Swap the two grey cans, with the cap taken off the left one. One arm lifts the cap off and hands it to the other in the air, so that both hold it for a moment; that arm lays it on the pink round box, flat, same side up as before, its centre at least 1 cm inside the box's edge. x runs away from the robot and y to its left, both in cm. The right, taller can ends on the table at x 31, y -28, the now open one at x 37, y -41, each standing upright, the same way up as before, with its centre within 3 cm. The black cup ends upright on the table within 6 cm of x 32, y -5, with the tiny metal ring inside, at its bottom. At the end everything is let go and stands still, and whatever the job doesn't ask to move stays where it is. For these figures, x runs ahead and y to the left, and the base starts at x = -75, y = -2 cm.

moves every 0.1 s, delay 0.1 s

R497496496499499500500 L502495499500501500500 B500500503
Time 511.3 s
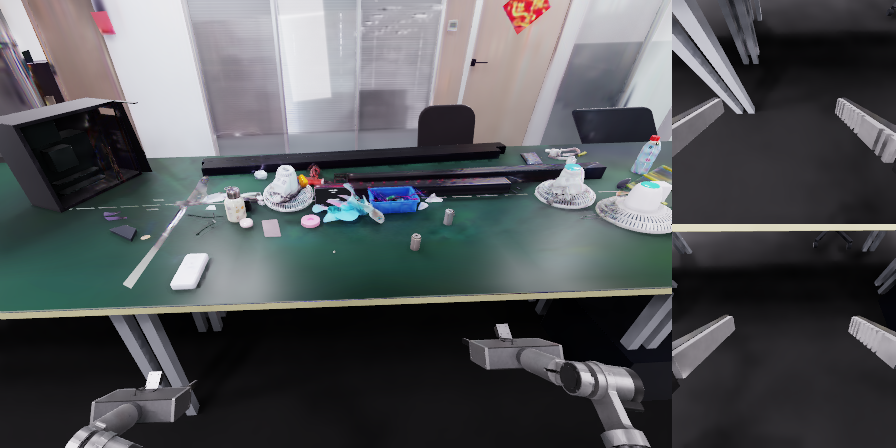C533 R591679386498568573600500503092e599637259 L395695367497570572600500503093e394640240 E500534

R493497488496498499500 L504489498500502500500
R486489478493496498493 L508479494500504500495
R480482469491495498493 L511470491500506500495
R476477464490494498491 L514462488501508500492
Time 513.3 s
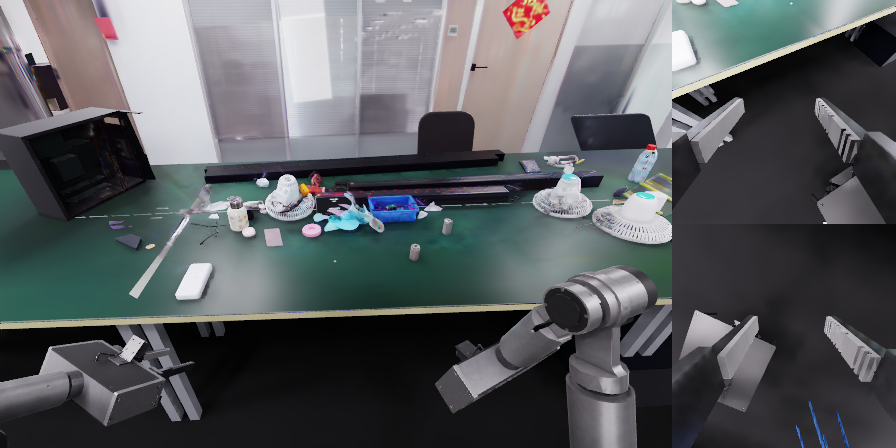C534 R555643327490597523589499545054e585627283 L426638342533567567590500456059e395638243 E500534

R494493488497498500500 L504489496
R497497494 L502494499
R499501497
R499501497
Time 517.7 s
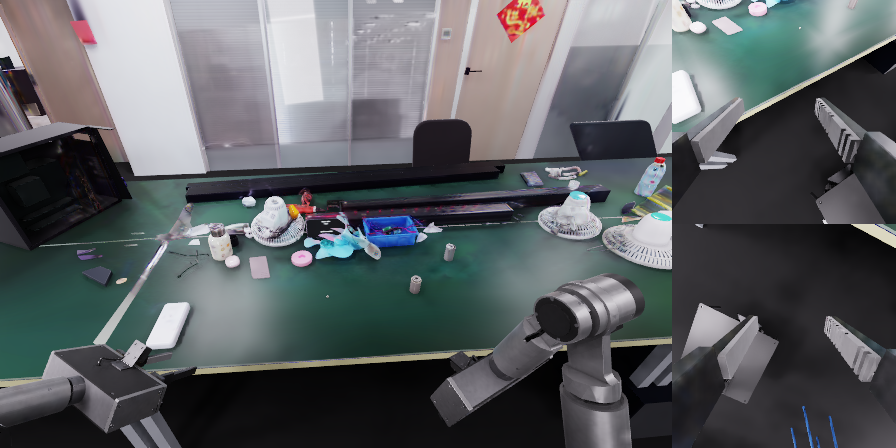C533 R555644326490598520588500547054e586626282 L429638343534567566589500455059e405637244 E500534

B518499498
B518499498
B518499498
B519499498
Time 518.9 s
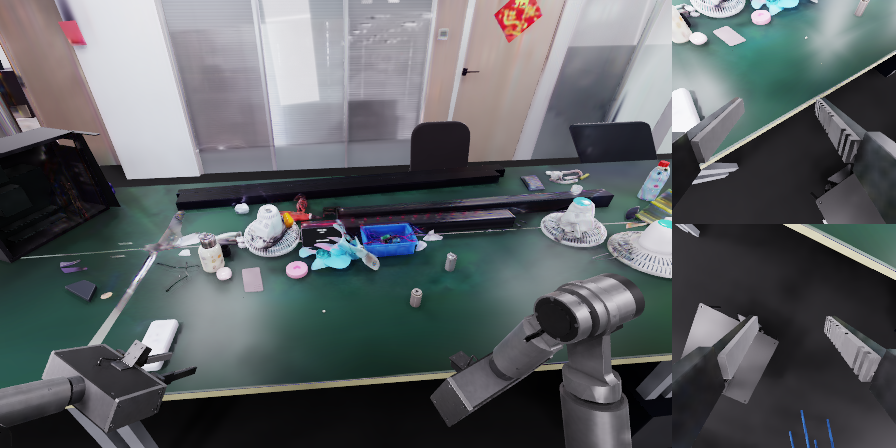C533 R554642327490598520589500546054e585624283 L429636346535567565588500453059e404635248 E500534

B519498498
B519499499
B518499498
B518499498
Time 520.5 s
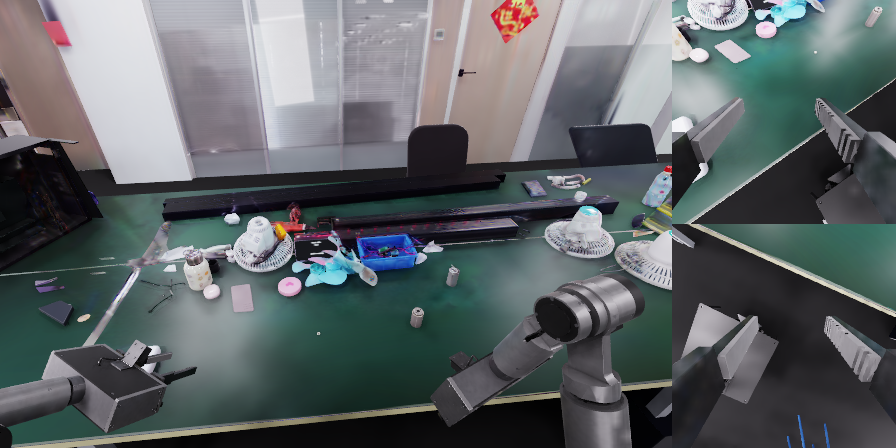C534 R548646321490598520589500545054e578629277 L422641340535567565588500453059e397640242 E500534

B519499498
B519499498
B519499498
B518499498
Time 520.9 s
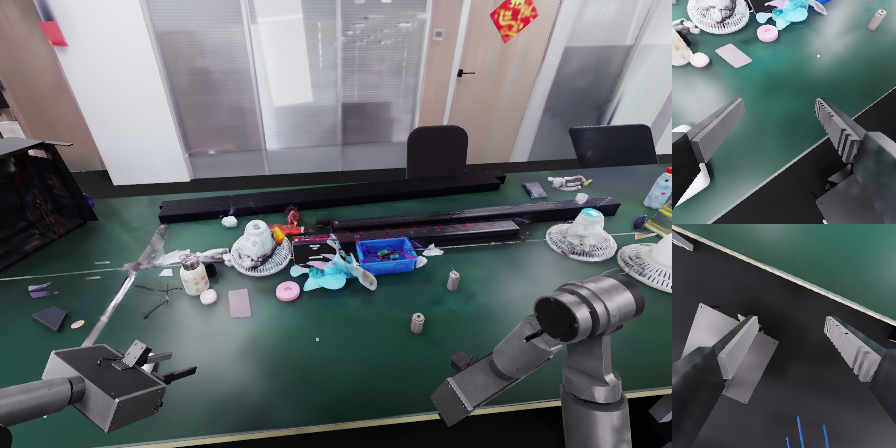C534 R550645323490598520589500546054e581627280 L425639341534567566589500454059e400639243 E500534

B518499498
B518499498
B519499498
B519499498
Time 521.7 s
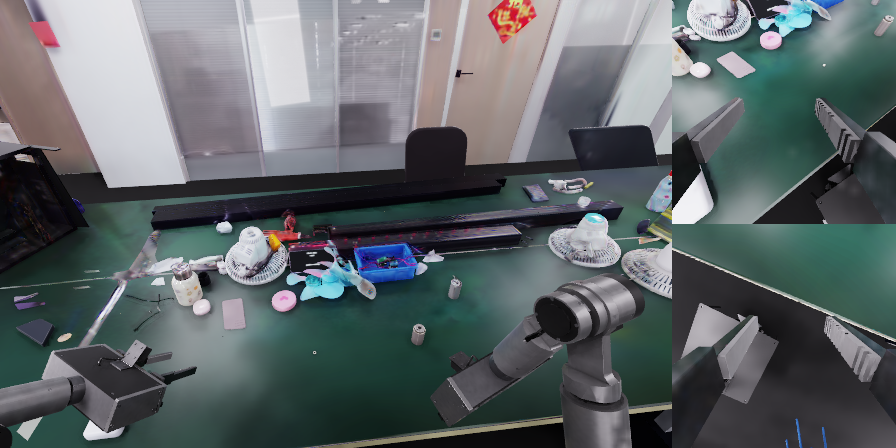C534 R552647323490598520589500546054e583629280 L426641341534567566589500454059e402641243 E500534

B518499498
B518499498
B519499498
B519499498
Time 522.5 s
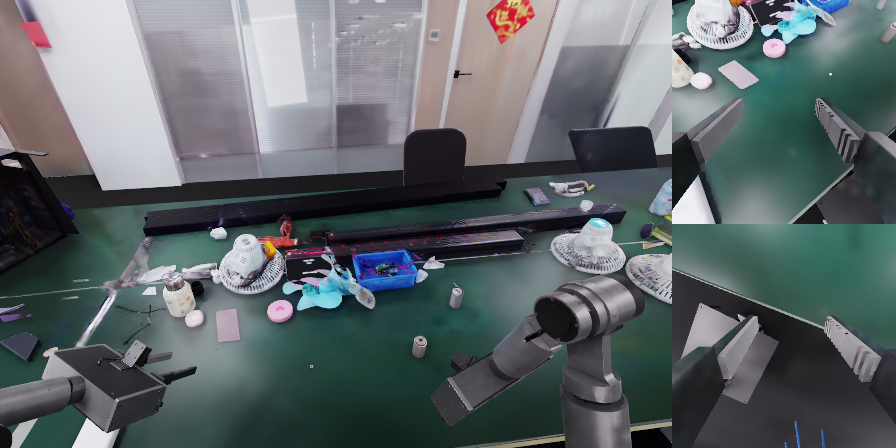C533 R553643327491598520589500545054e584625283 L428637347535567565588500453059e402636249 E500534

B518499499
B519498498
B519498498
B519499498
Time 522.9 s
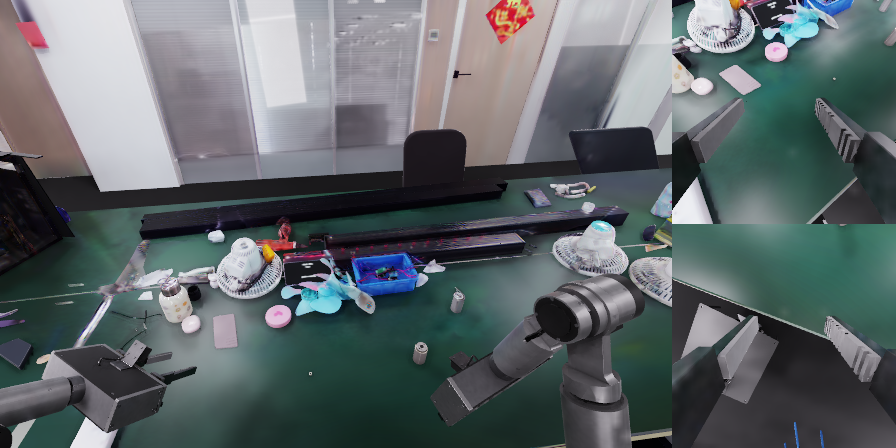C534 R550645324490598520589500546054e581627280 L425639342534567566589500454059e400639244 E500534

B519499498
B518499498
B518499498
B518499498
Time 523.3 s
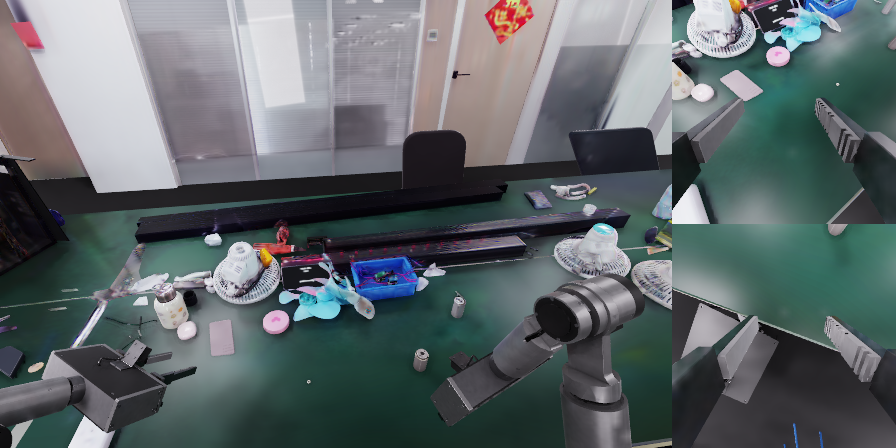C534 R552646323490598520589500545054e583628279 L427640342535567565588500453059e401639245 E500534

B519499498
B519499498
B519499498
B519499498
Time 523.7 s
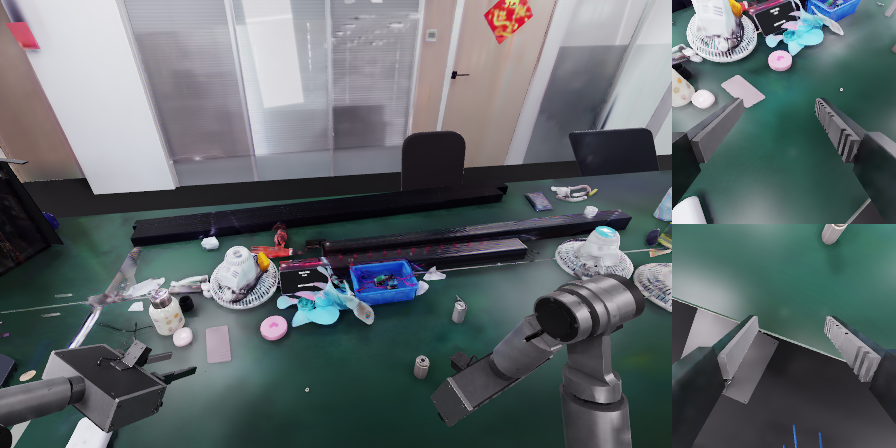C534 R554647322490598520588500547054e585629279 L429641340534567566589500454059e405640241 E500534

B519499498
B518499498
B518499498
B518499498
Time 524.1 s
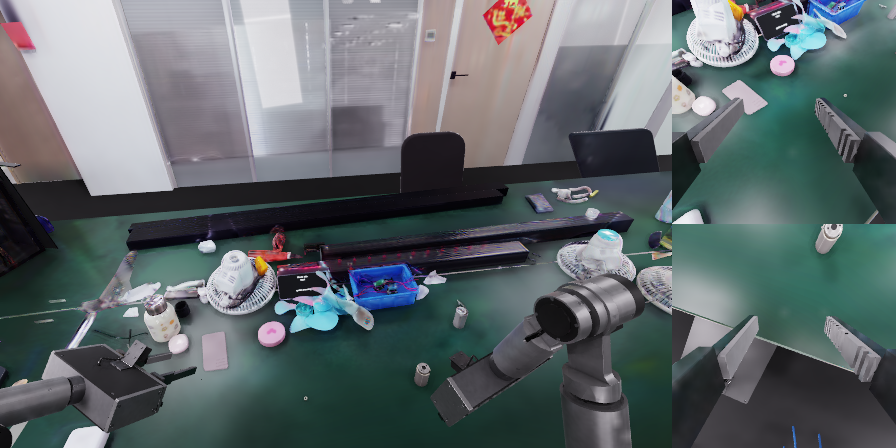C534 R549644324490598520589500546054e580626280 L423639342534567566589500454059e399638244 E500534

B519499498
B519499498
B519499498
B519499498
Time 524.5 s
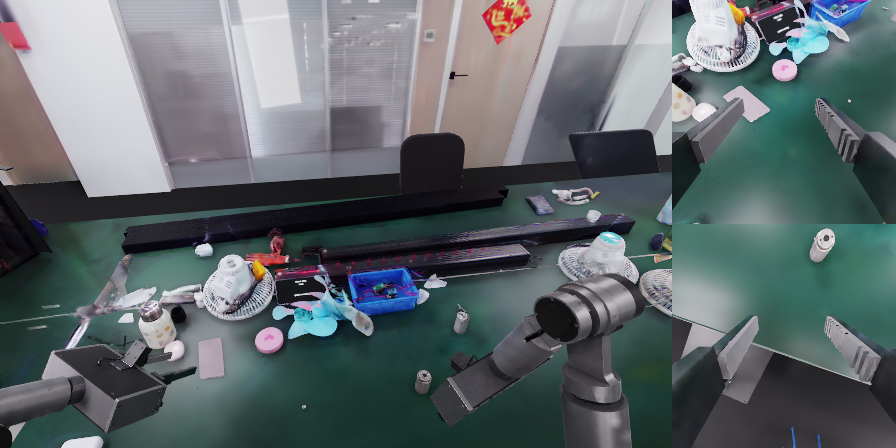C533 R552647323491598520589500545054e582629279 L426641343535567565588500452059e400640245 E500534

B518499498
B518499498
B518499498
B519499498
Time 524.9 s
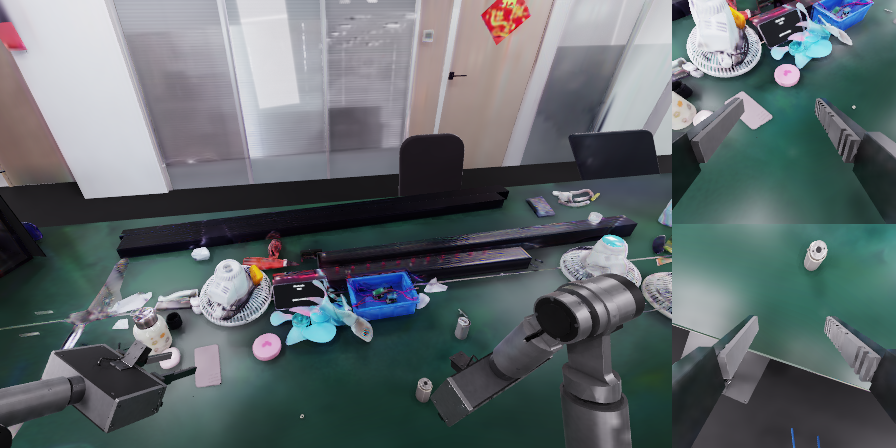C533 R551643322490598520589500545054e582625278 L426637341535567565588500453059e400637243 E500534

B519499498
B519499498
B519499498
B519499498
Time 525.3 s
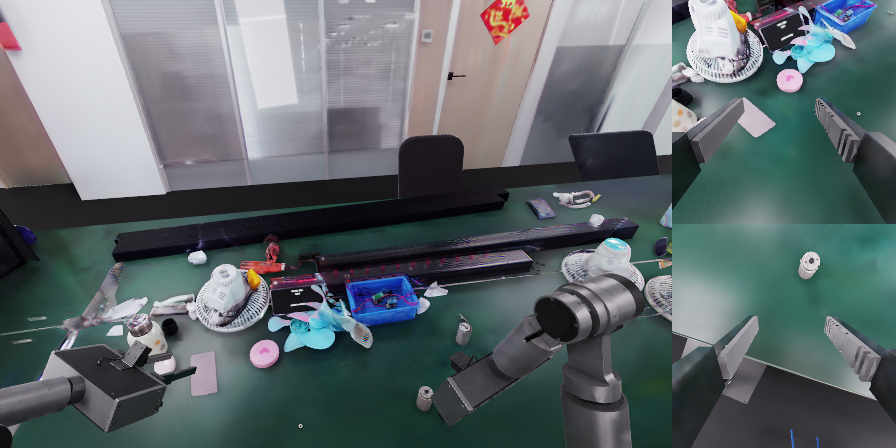C533 R549644320490598520589500546054e580626276 L424638338534567566589500454059e399637240 E500534

B518499498
B518499498
B518499498
B519498498
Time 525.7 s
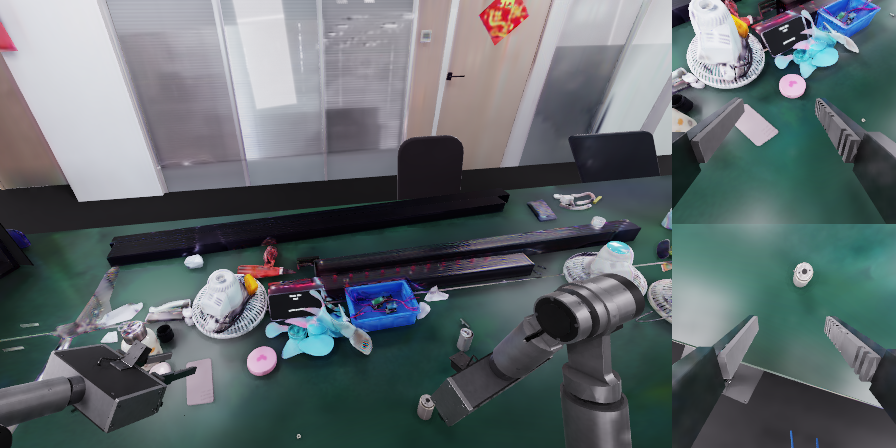C534 R550646325490598520589500546054e581628281 L424640343535567566589500454059e400639246 E500534

B519498498
B519499498
B519499499
B518499499
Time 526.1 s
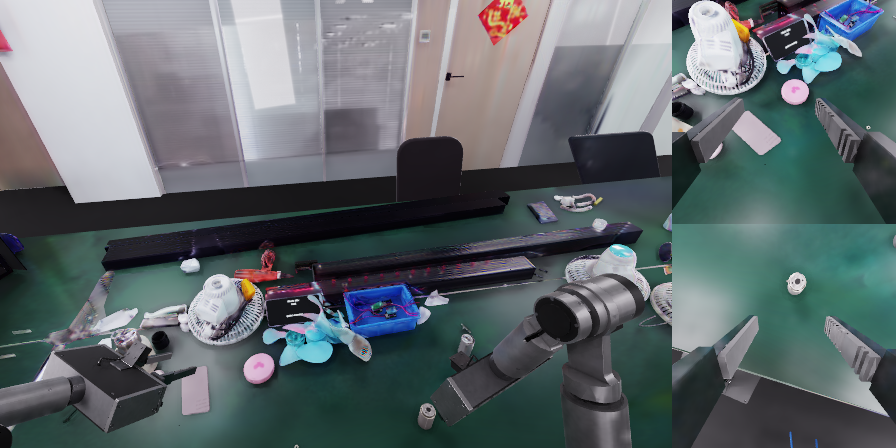C534 R552644323490598520589500546054e582627279 L426639342535567565588500453059e401638244 E500534

B518499498
B513499498
B509499499
hold
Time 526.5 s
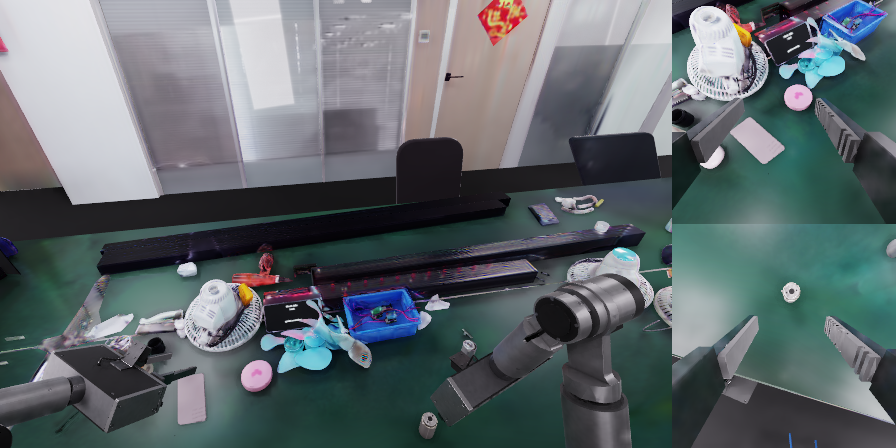C534 R549646321490598520589500547054e580628278 L424640339534567566589500454059e400640240 E500534

hold
hold
hold
E540592
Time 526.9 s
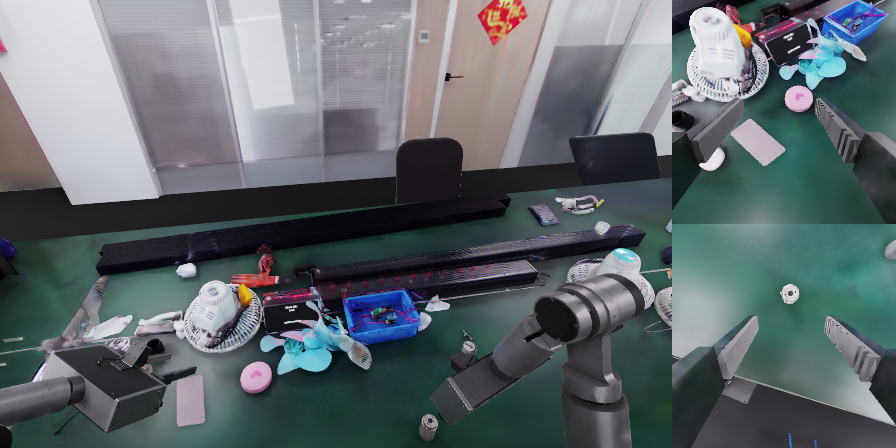C533 R553644323490598520589500546054e583626279 L427638341535567565588500453059e402638244 E501536

E540592
E517550
E501510
hold
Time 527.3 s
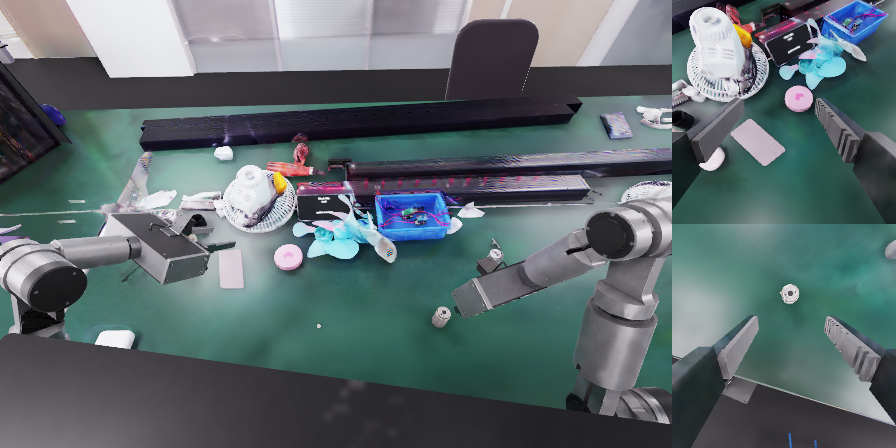C552 R561642309494598521595500532054e585624261 L440636346544567559580500440059e400636253 E508552

hold
R498501503500497499500e502498503
R492507510500486496500e509496507
R487517516499474493500e518493512
R487528518497468492500e526490516
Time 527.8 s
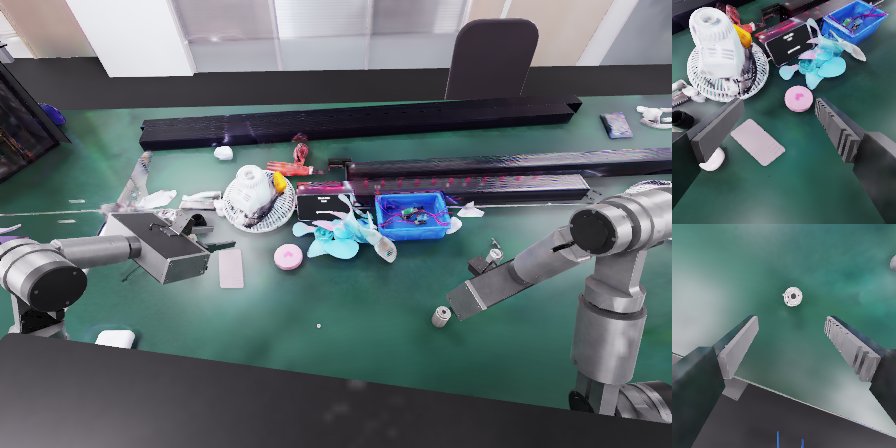C552 R559645311495598519589496545054e587623262 L440636346544567559580500440059e400635253 E508552

R491537515494467492500e530487517
R498542510491470493500e530485517
R507541506490477495500e528485515
R512533504492485497500e523487511
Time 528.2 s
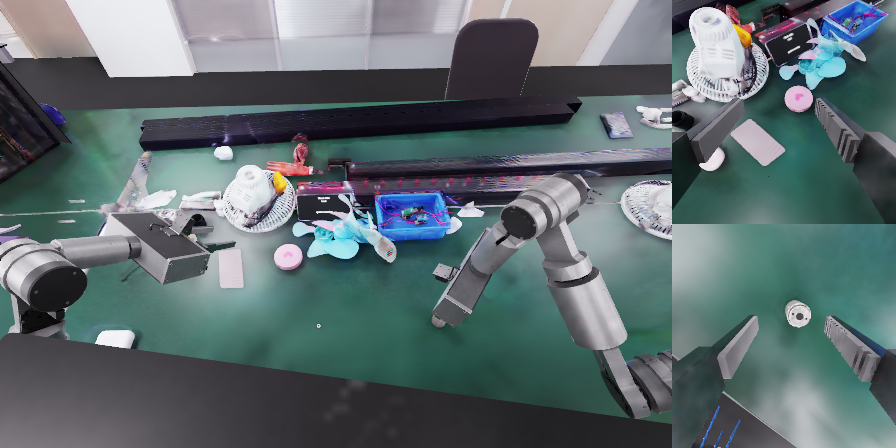C552 R556661316498600507559495580054e599618268 L440636346544567559580500440059e400635253 E508552

R510520502495492498500e515491507
R504507501498497499500e506496503
hold
hold
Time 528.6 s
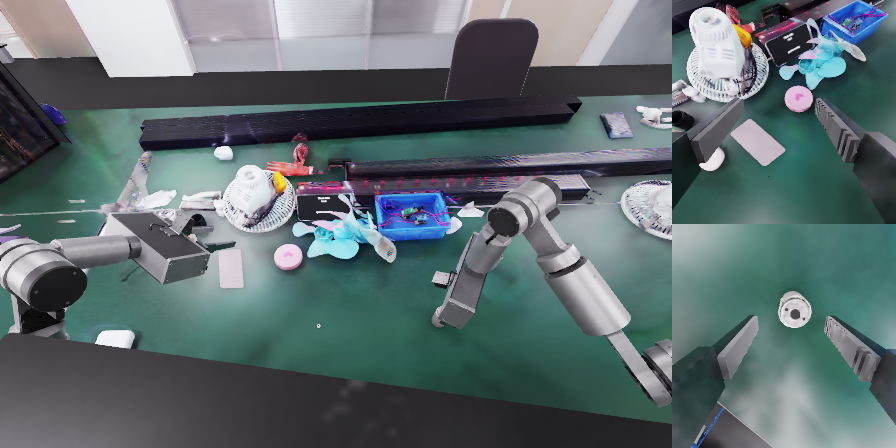C552 R559668317501600501550499586054e604615271 L440636346544567559580500440059e400635253 E508552

hold
hold
R500501501500500500491
R500503501500500500491
R500503501500500500495 Le511500498
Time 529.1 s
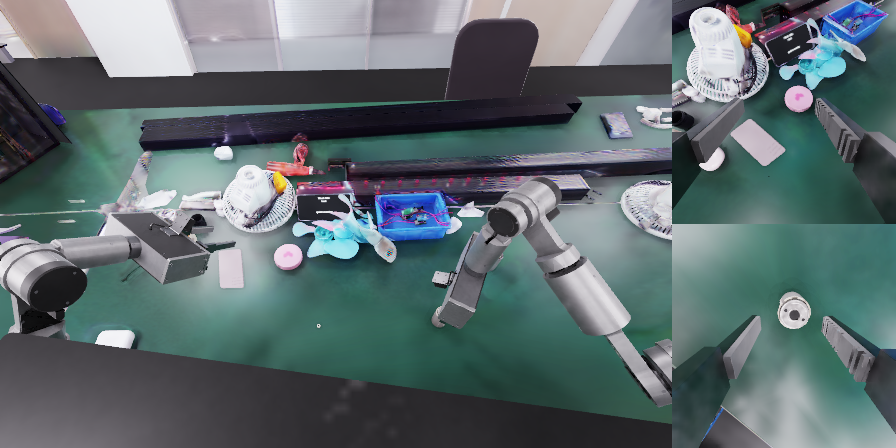C552 R559669317501600501550499587048e604615271 L440636346544567559580500440059e401636253 E508552

R500503502 Le511500498
R500503502
R500503501
R500503501
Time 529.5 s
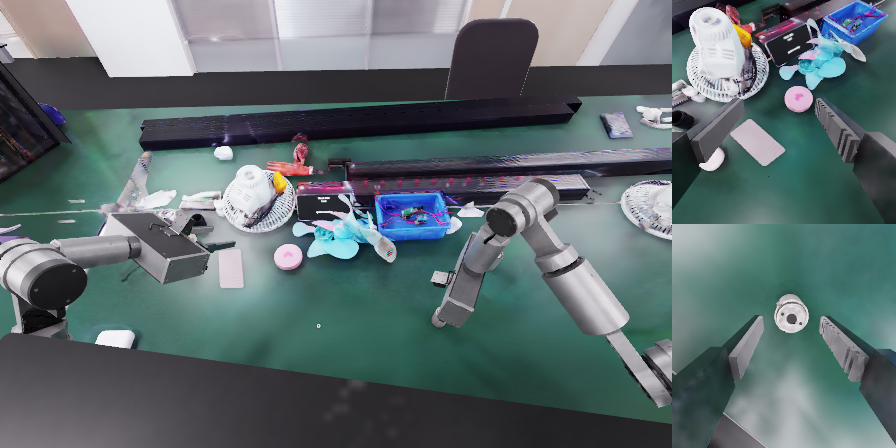C552 R559670318500600501550499587045e604615271 L440636346544567559580500441059e403636253 E508552

R500503501
R500503501
R500502500
hold
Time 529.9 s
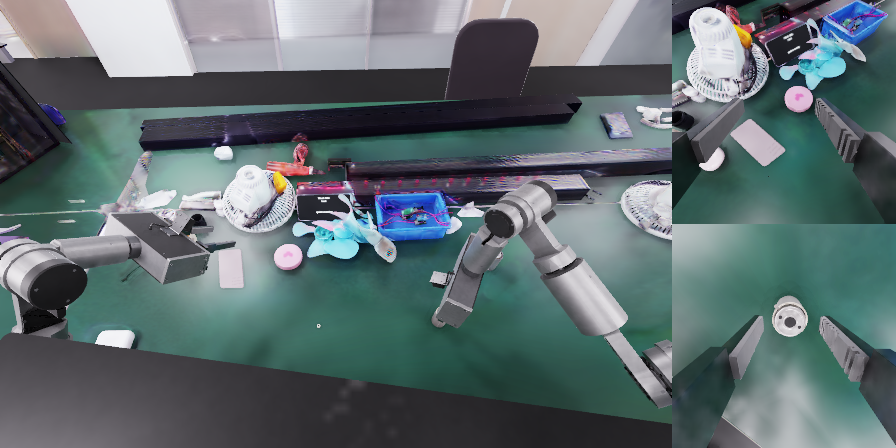C552 R559671318500600501550499587045e604616271 L440636346544567559580500440059e403636253 E508552

Re496502498
Re496502498
hold
hold
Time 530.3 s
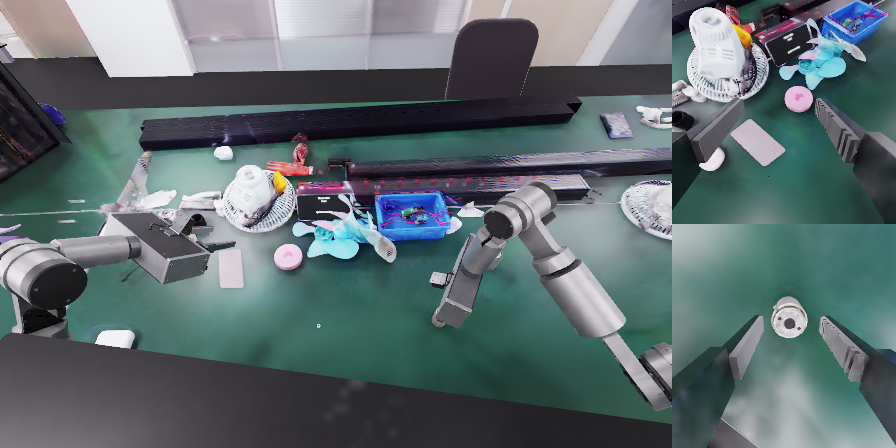C552 R559672318500600501550499587045e604616270 L440636346544567559580500440059e403636253 E508552

R500501500
R500502499
R500502499
R500502499
hold
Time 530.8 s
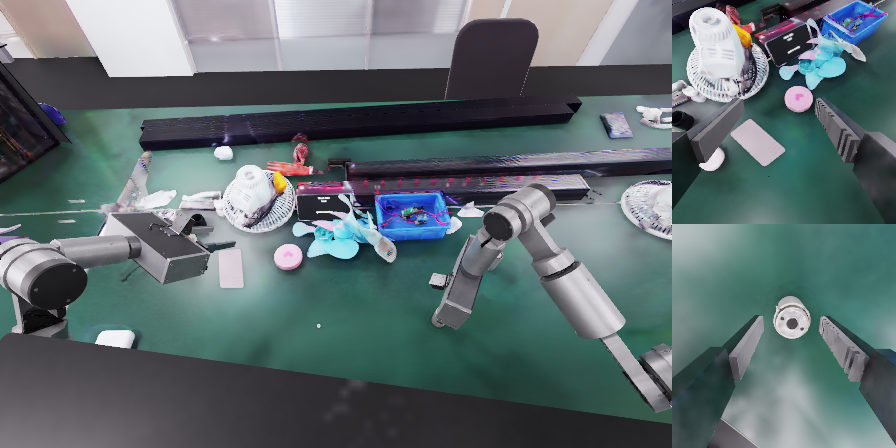C552 R559672318500600501550499587045e604617270 L440636346544567559580500440059e403636253 E508552

hold
hold
hold
hold
R500499500500500501473
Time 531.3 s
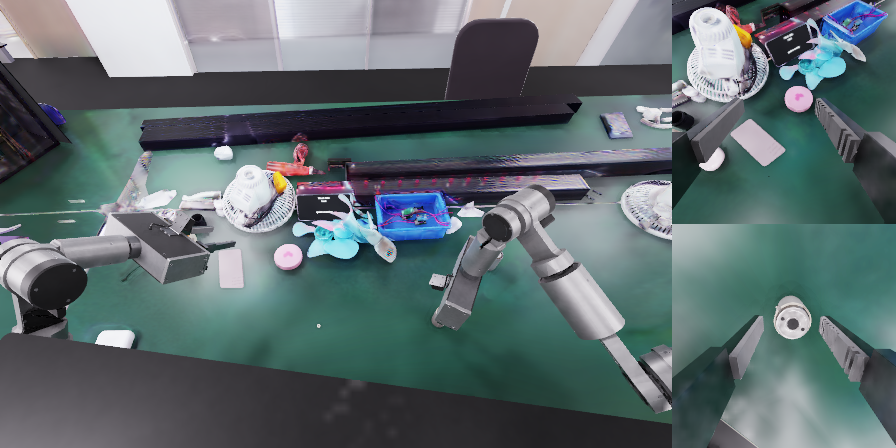C552 R559673318500600501550499587045e604617269 L440636346544567559580500440059e403636253 E508552

R500499500500500501473
R500500500500500500482
R500499500500500500492
R500499500499500500492
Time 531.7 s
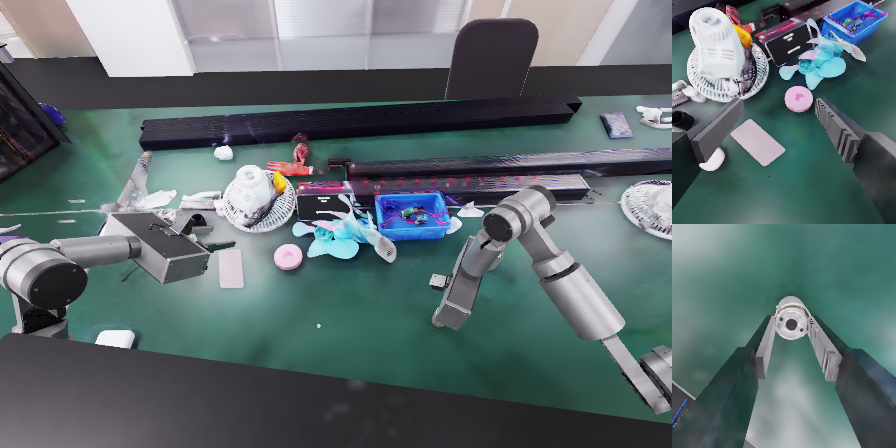C552 R559673318500600501550499587026e604617269 L440636346544567559580500440059e403636253 E508552

R500499500500500500493
hold
hold
hold
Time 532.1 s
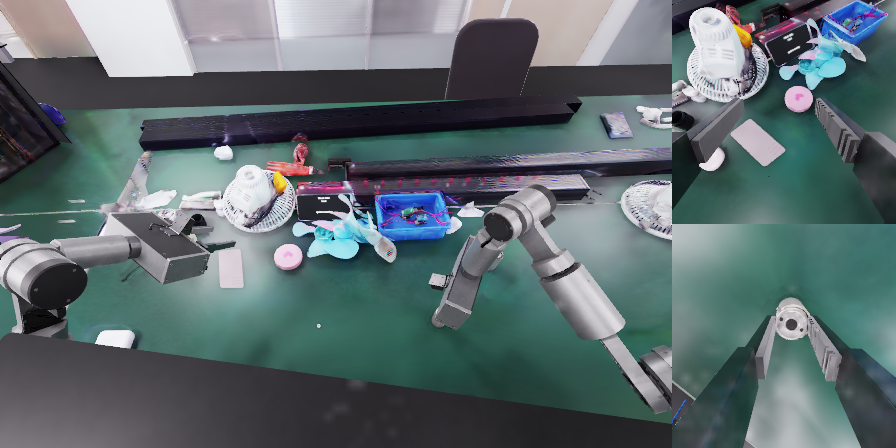C552 R558672318500600501549499587026e603617269 L440636346544567559580500440059e403636253 E508552

hold
R500494500
R500489500
R493479502
R486471504
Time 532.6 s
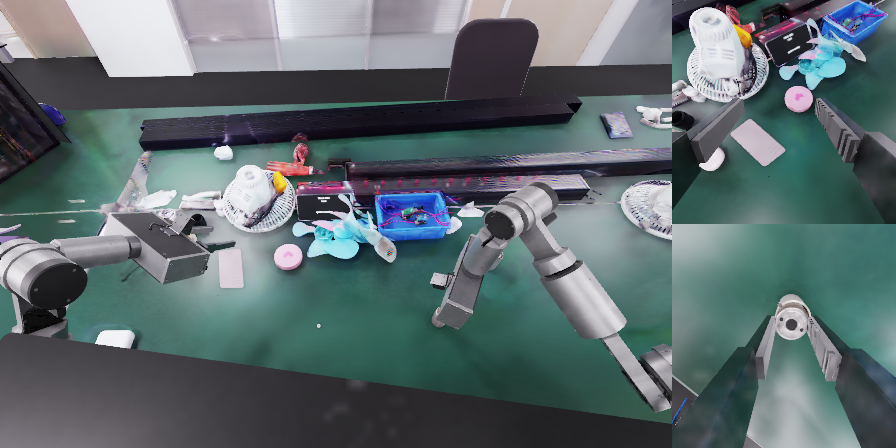C552 R558670318500600501550499587026e603616270 L440636346544567559580500440059e403636253 E508552

R481475505
R481481505
R489490503
R496496501
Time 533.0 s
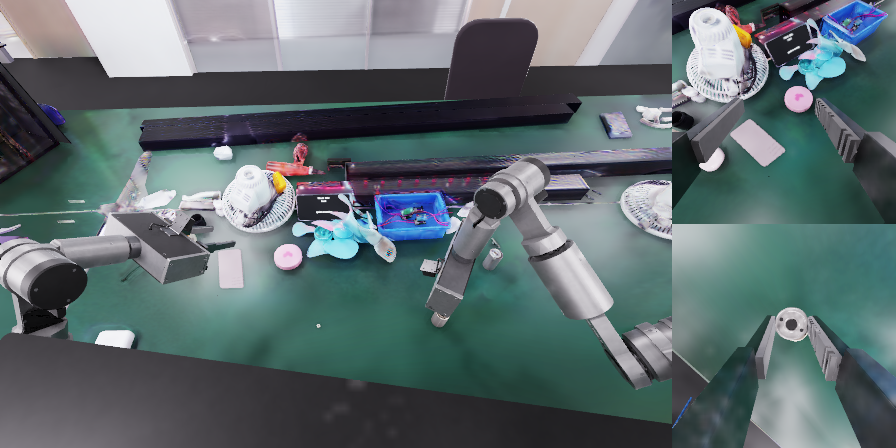C552 R551661319500600501549499587026e598612276 L440636346544567559580500440059e403636253 E508552

hold
hold
R497499502499503501490e498498501
R487497506498510505490e492497503
R474494511496518509490e485495505
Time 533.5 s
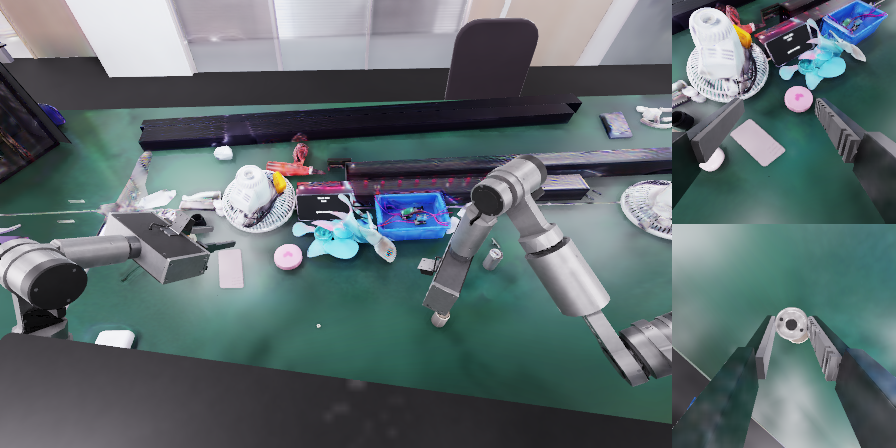C552 R550661320498600499553501585026e596611277 L440636346544567559580500440059e403636253 E508552

R463492513493524511490e478492508
R457491513491527512490e475490508
R455490510490527512490e475490507
R458491507489524510490e477490506
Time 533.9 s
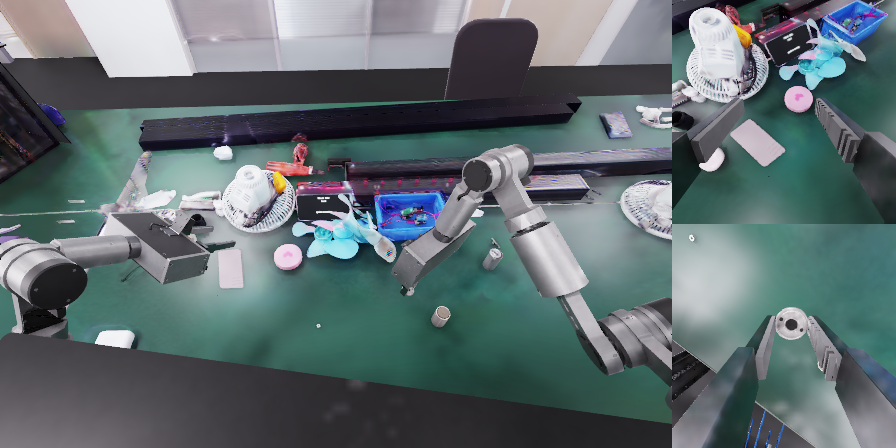C552 R535658325481598493579520559026e588609279 L440636346544567559580500440059e403636253 E508552

R466492504490519508490e482491505
R478495501494512505490e489495502
R491497500498504502490e495498501
R498499500
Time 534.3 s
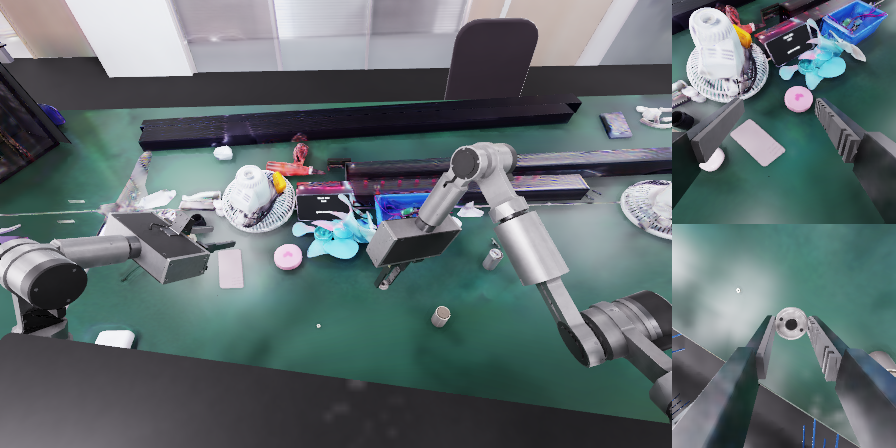C552 R523655327469594488587533535026e581606281 L440636346544567559580500440059e403636253 E508552

hold
hold
hold
L509502500500501500500e503500499
L532509501499506499500e509500501
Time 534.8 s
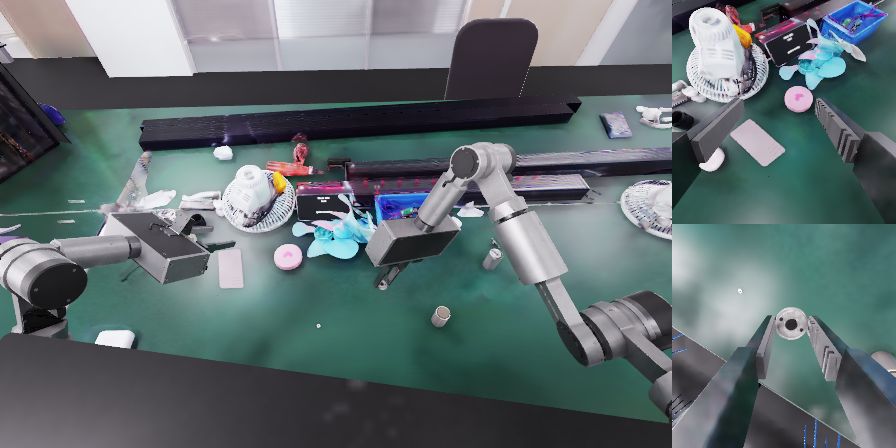C552 R523655327469594488587534535026e581606281 L440636346544567560580500441059e404636253 E508552

L561518499497512498500e516500504
L586523492497516498500e522499506
L603522483498519498500e526498506
L610519473499522499500e529497508
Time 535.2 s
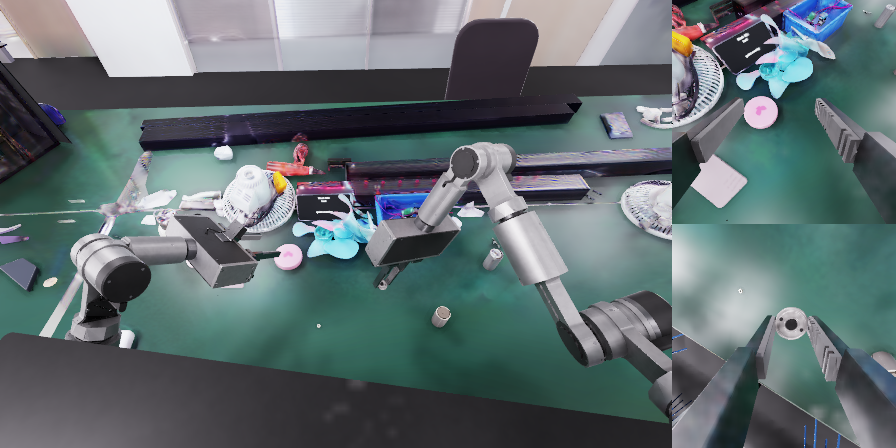C552 R523655327469594488587534535026e581606281 L469645344556568547568496427059e411636254 E508552

L607513465502522500500e529496508
L594508461504519501500e525495505
L572504465504515501500e520496504
L542501478503510500500e512497503
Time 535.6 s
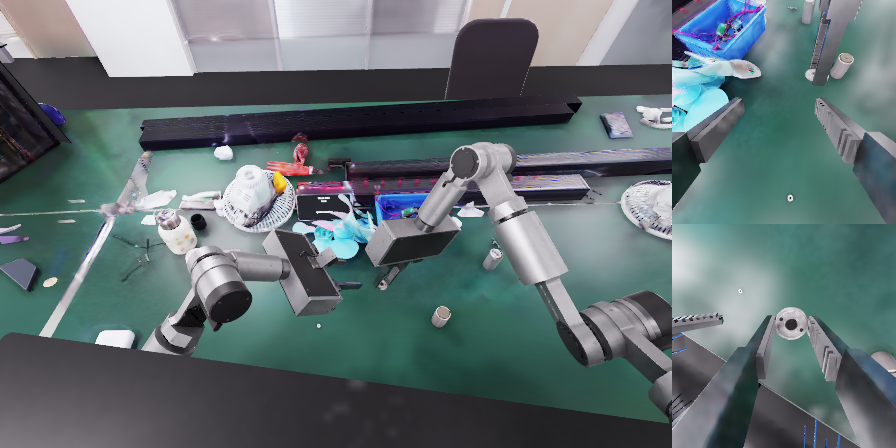C552 R523655327469594488587534535026e581606281 L511651328567568531543498410059e421634257 E508552

L515499492501504500500e504498501
L503499498
hold
hold
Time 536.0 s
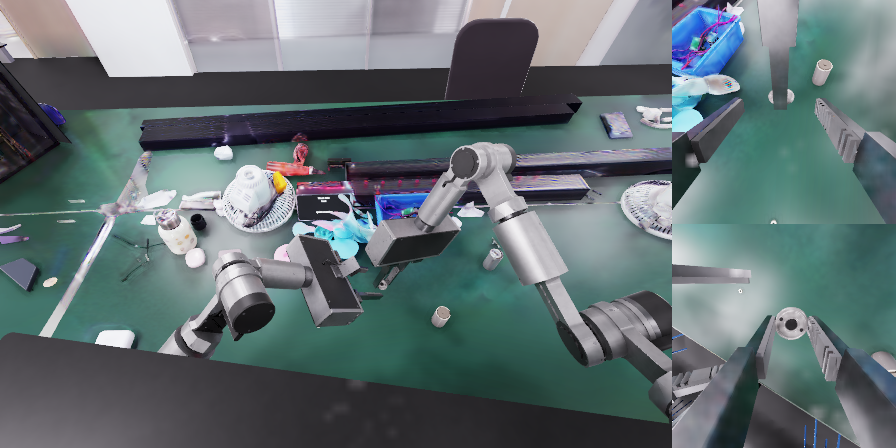C552 R523655327469594488587534535026e581606281 L518650325569567528537500407059e424634258 E508552

hold
L503502501500500500493
L505504502500500500493
L505503502
L504502502500500500494
L504502502500500500494
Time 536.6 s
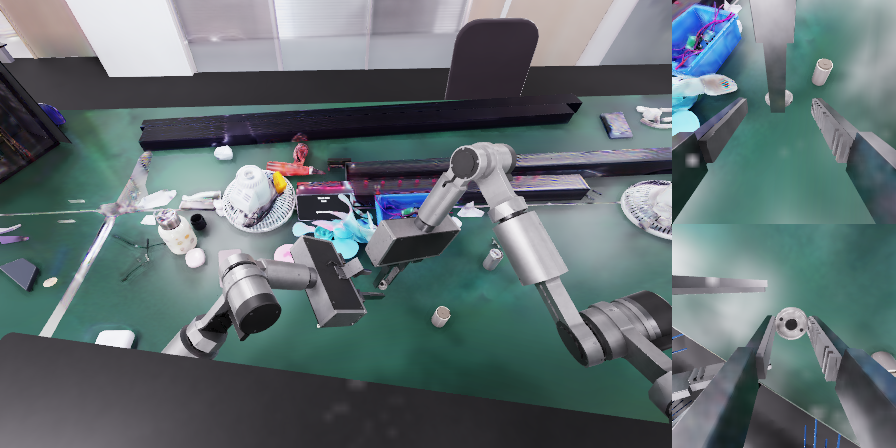C552 R523655327469594488587534535026e581606281 L520652325569567527537500407052e424634258 E508552

L504503501
L504503501
L503501501
L503501501
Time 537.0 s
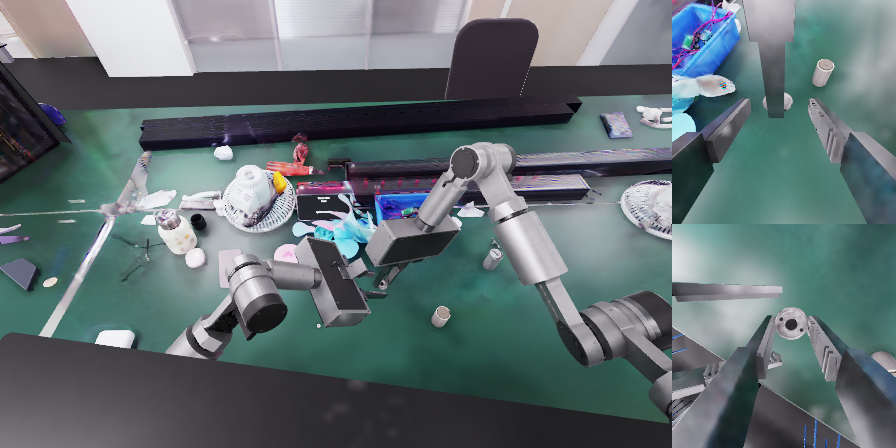C552 R523655327469594488587534535026e581606281 L521653325569567527537500407048e425633258 E508552

L503501501
L503502501
L502502501
L502501501
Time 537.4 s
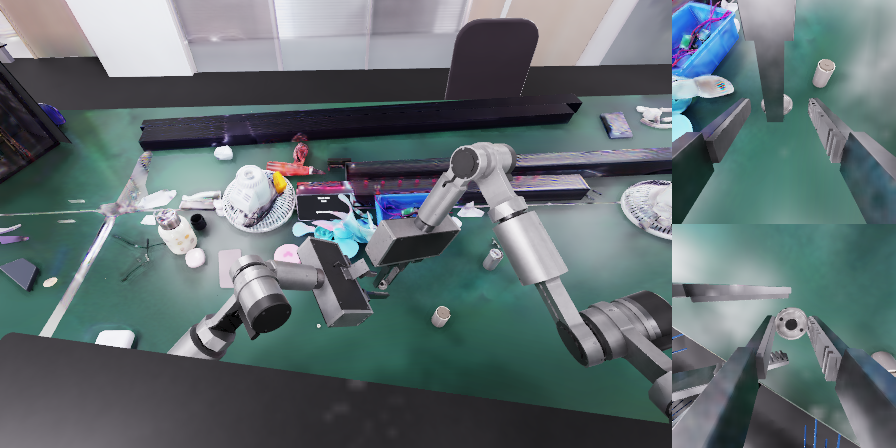C552 R523655327469594488587534535026e581606281 L522655326569567527537500407048e426633258 E508552

L503501501
L503501501
L502501501
L502501501
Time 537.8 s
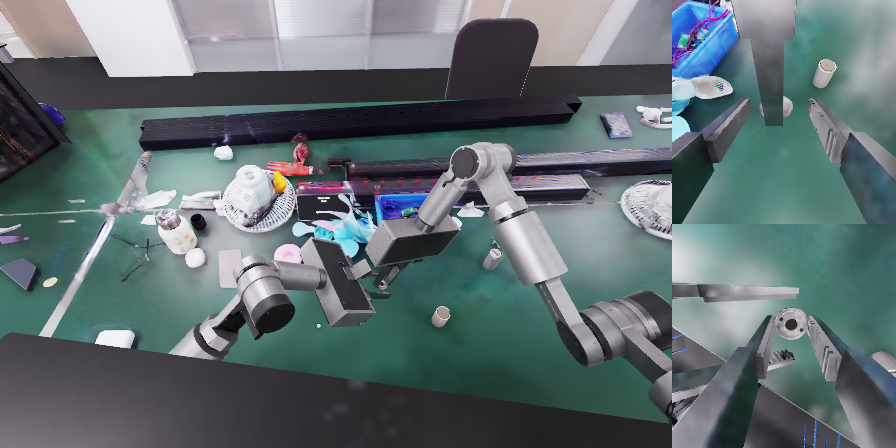C552 R523655327469594488587534535026e581606281 L523655326569567527537500407048e426633258 E508552

L503501501
L503501501
hold
hold
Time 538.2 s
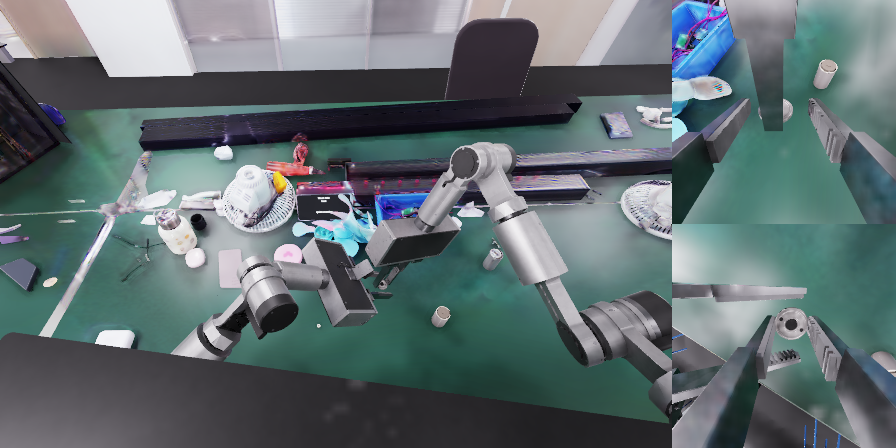C552 R523655327469594488587534535026e581606281 L524656327569567527537500407048e427633259 E508552

hold
hold
L500500500500500500471
L500500500500500499471
L500499501500500500480
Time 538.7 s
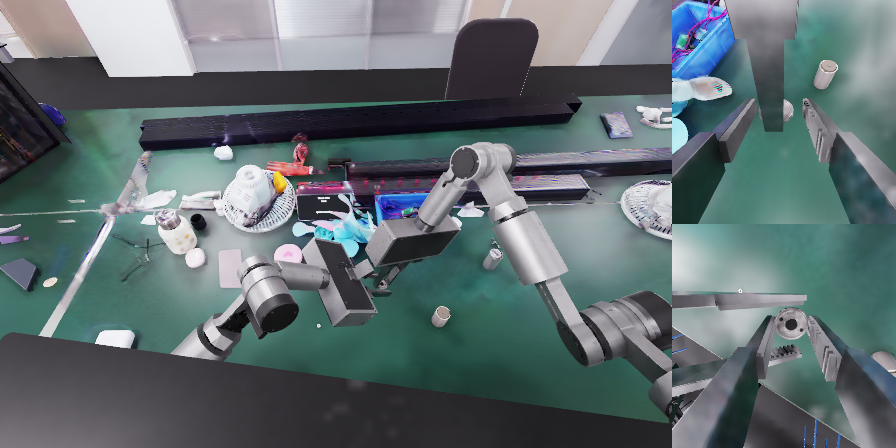C552 R523655327469594488587534535026e581606281 L524656327569567528537500407032e427633259 E508552

L500500500500500500492
L500499500500500500493
L500500500500500500493
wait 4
R500499500500500500515
